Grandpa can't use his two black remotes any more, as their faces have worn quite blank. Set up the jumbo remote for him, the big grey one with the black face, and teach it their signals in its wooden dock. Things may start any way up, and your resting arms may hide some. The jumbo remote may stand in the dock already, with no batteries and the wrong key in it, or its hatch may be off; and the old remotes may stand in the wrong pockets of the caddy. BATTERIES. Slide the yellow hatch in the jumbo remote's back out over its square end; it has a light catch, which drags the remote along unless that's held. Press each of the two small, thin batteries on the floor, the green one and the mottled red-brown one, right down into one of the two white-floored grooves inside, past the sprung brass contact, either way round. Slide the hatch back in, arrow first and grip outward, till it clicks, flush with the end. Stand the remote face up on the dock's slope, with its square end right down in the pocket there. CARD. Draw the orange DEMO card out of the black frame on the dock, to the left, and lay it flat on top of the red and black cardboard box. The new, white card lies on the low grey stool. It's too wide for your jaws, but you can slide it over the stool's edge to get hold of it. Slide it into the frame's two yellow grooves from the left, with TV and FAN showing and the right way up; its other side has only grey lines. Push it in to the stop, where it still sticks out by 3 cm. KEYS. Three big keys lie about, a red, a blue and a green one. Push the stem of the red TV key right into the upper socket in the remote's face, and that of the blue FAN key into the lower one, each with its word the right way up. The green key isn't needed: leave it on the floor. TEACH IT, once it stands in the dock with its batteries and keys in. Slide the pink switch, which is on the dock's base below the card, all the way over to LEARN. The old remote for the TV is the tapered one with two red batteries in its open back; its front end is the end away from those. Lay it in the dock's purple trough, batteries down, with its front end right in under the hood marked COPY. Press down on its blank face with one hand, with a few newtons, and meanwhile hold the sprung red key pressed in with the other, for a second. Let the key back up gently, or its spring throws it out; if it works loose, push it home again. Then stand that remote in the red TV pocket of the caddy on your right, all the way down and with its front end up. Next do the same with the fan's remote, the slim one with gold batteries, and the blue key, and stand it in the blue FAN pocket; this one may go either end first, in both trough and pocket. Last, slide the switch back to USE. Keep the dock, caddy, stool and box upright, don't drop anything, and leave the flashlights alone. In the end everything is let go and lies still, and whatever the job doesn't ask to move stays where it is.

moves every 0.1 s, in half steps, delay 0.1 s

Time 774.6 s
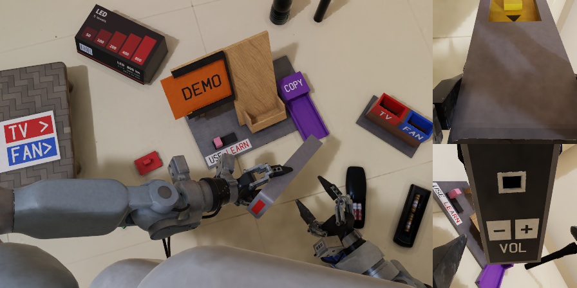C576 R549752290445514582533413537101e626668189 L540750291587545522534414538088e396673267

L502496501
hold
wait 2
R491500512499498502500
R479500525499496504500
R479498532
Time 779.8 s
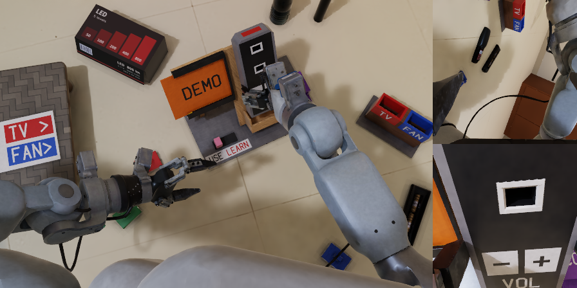C576 R526762357472572563592500540088e588699226 L500728290587544523534414537101e372633256

R499498504
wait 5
R500506502500504508490
R501514506500508516490
R506524501499506513490
R507526494499504506490e517494502
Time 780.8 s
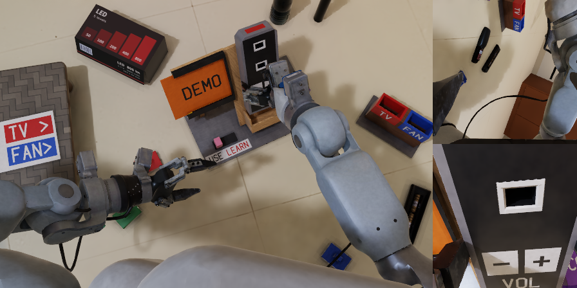C576 R526762359469570565592506538088e588698226 L500728290587544523534414537101e372633256

R505520497e525488509
R510516498
R503512495503494493490
R500518490504492489490
R497524486502494491490
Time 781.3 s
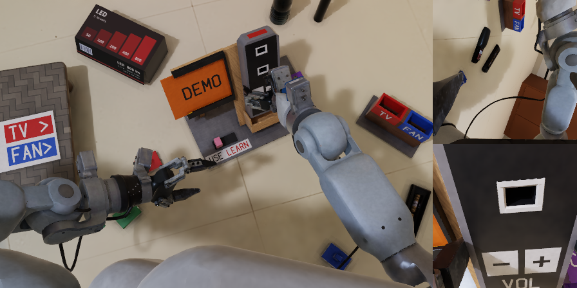C576 R527767357469569565592505539088e591697227 L500728290587544523534414537101e372633256

R501528485501498494490
R503528485499500494490e514492507
R503528485497500495490e515492511
R502520491495498495490
R502516491
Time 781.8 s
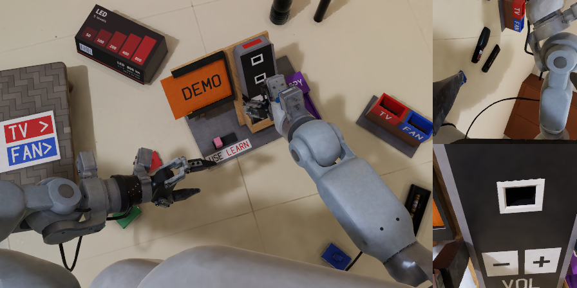C576 R527772355471571565591500540088e593696228 L500728290587544523534414537101e372633256

R502516491
R502514491
R502514491
R502514491
R502514491
R502514491
R502514491
R502514491
R502514491
R502514491
R502514491
R502514491
R502514491
R499496502
R493476512
R489458521
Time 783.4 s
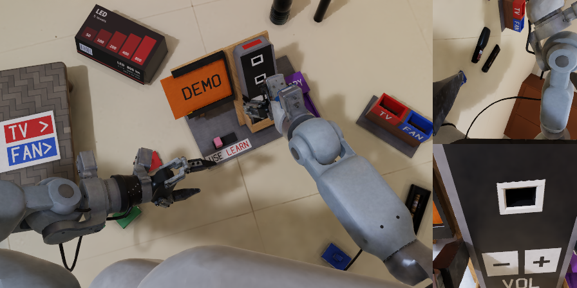C576 R527772355472572563591500541088e594695229 L500728290587544523534414537101e372633256

R487446526
R495452514e523484517
R498458500502498501490e531482509
R501476498
R500494498
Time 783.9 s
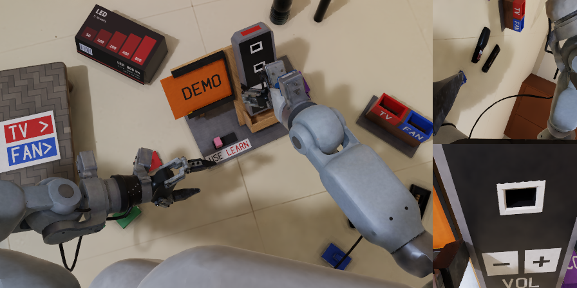C576 R526762358471571564591501541088e596693232 L500728290587544523534414537101e372633256

hold
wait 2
R502508501499506506490
R505514505497510513490
R508522500496508511490
R510524498499504506490e511494502
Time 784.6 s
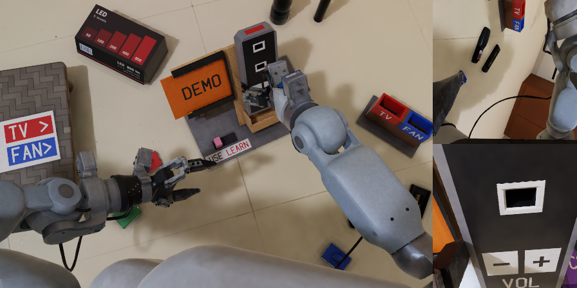C576 R526763358469570564592506538088e596693232 L500728290587544523534414537101e372633256

R505520497e516490509
R510514498499498496490
R505512497502496491490
R502520491506494488490
R500528484502496491490
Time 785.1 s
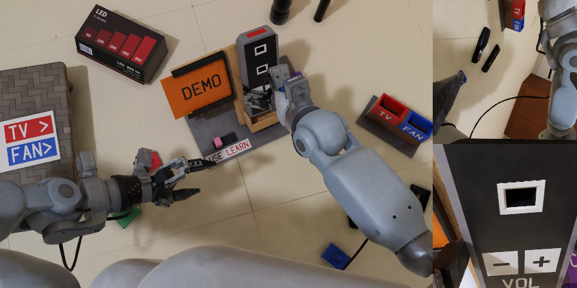C576 R527766358469570565592504539088e598692233 L500728290587544523534414537101e372633256

R502532481499498494490e507494504
R503528485499498494490e508492508
R502522489
R502518491497500497490
R504518491495500497490
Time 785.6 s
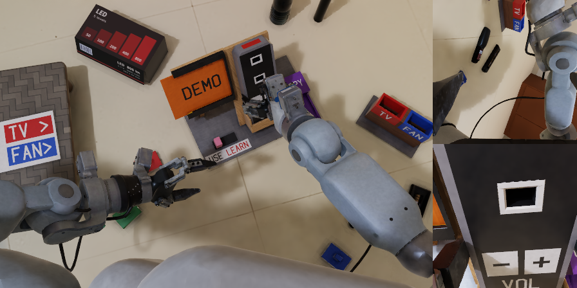C576 R527772355471571564591500541088e599691234 L500728290587544523534414537101e372633256

R503512493
R501506498
hold
hold
R500502498498500500515 L491516504501498512493
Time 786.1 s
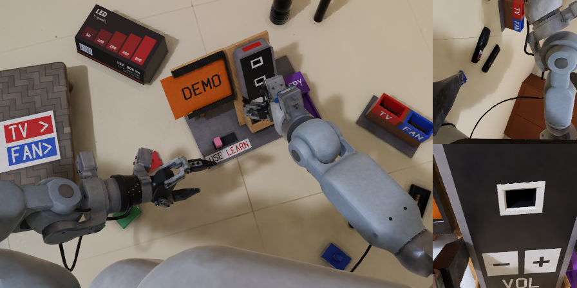C576 R527773354472572563591500541088e599691234 L500728290587544523534414537101e372633256

R500502498498500500515 L483532508504496524493
R504490489500500500513 L464562521506494544477
R508476480500500500505 L445592529508490562481
R513468468e539482481 L436602535510488568470
R514464464e543478480 L435606531510488570479
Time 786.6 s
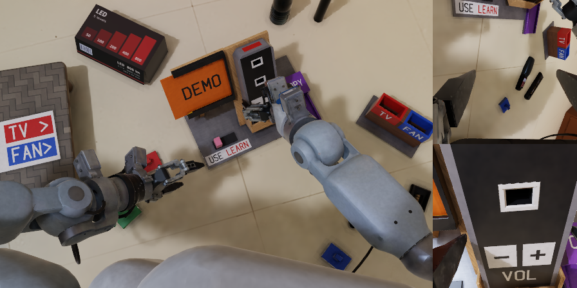C576 R528770351472573563591500541101e601691232 L489746294561573531563432537076e374637257

R511470469 L428610533511488571470
R505476476 L424614534509486574479
R502490483 L418606536509486574484e580632518
R503498493e514488507 L420598535508486570493e589626510
R501502496e514486515 L433576522506488552500
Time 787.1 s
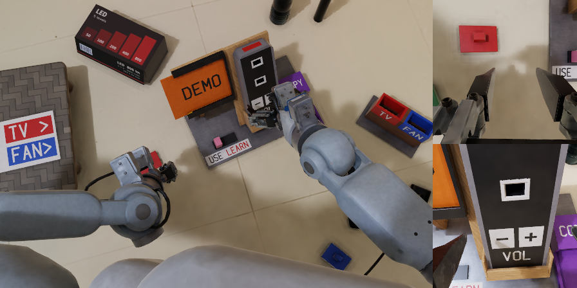C576 R530765346471572563591500541101e608687229 L468773303499590543589482541041e387664264

L452552515504492536500
L472524511502496518500
L493508506e507510494
L497502503e500504492
hold
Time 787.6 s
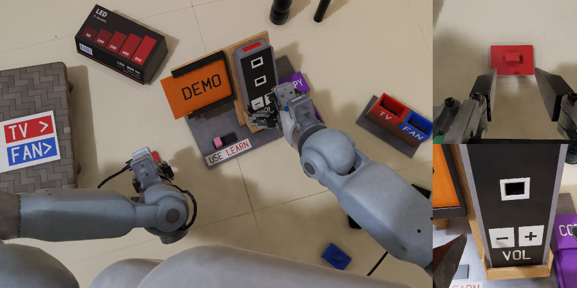C576 R531765346472572563591500541101e609686230 L460782306478587545589500545039e397675265

hold
hold
hold
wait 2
L494516508
L489532513500498502500
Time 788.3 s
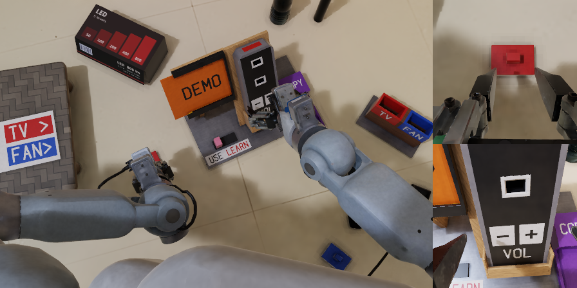C576 R531765346472573562591500541101e609686230 L460783306478587544589500545039e398676264

L483540516
L488540517e508516482
L488534517e505516478
L491530512
L494520510
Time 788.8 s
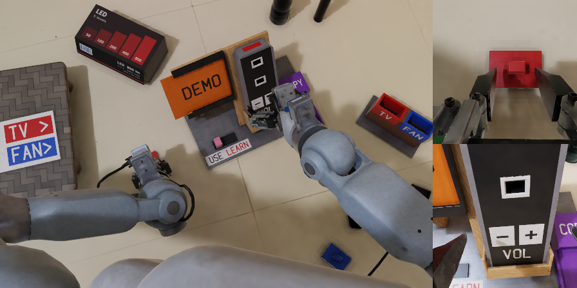C576 R531765346472573563591500541101e609686230 L458792310476586544589501546039e400679262

L497512507
L500504502500502498461
L500502502500502498461
L498500500500500500474
L500500500500500500484e500504490
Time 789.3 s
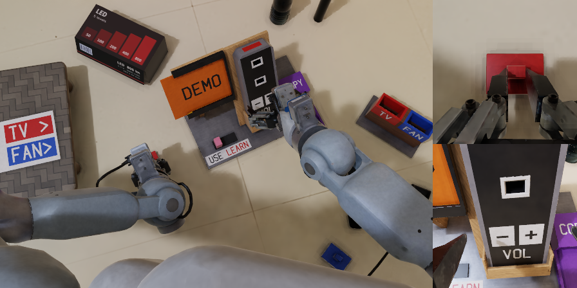C576 R531765346472573563591500541101e609686230 L457794311477587545589500545017e400680262

L500500500500500500484
L500500498500498500484
hold
hold
hold
